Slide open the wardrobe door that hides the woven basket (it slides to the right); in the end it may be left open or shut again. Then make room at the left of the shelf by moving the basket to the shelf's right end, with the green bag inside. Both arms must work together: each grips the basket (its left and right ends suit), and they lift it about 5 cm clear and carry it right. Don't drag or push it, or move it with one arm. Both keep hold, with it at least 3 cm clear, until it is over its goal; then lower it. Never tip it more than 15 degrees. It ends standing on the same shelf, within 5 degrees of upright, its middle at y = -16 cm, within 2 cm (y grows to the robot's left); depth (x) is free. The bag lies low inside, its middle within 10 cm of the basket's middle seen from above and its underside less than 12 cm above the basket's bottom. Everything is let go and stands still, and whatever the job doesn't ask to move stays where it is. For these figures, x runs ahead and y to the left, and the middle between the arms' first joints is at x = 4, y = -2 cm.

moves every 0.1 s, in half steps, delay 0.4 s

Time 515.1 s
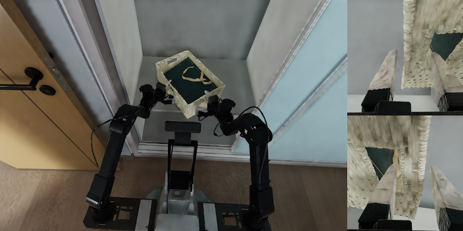C557 R542708420463513592494401512034 L496709441561504579498600497034

R502498500500500502477 L506508498498500500478
R502498500500500500477 L506508498498500500478
L506506498
L506506498
L506506498
L506506498
L506506498
L504506498
L504504498
L502502498
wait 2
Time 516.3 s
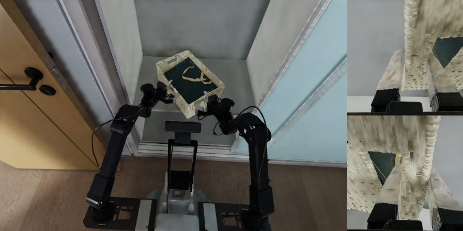C557 R542709421463515592494401513025 L497708442561504579498600497023

R498484500 L502486500
R500468500 L502472500
R498436500 L500440498
R496408500 L498412498
R494400498506498504490 L498406500
R494400498510498503490 L498404500508502500490
R492418500514498503490 L496422500510500497490
R492432502516498505490 L494434500514500497490
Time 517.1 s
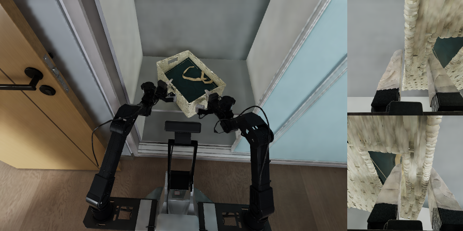C557 R543706421464519591493402517025 L497706442561507579497600493023

R492442502516498505490 L494444500514500497490
R492446502516498505490 L496448500514500497490
R492446502516498505490 L496448500514500497490
R492446502516498505490 L496448500514500497490
R494452502514498503490 L496456500512500495490
